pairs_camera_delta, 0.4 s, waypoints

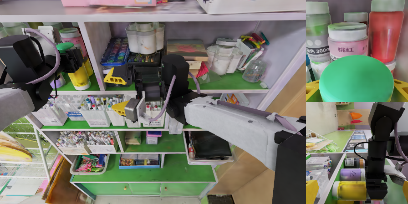R -115 -21 394, -100 7 -6, -2 -74 -67, 94. L -302 -175 489, -1 -67 74, 100 -1 0, 59. Camera 617, -1 -73 -69

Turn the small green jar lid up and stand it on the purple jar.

R: position x=+0 y=+0 z=+0 rotation rx=-0.1 ry=+0.0 rz=+0.0 grip=+1 | L: position x=+0 y=-11 z=-12 rotation rx=-0.4 ry=+0.0 rz=+0.0 grip=-12
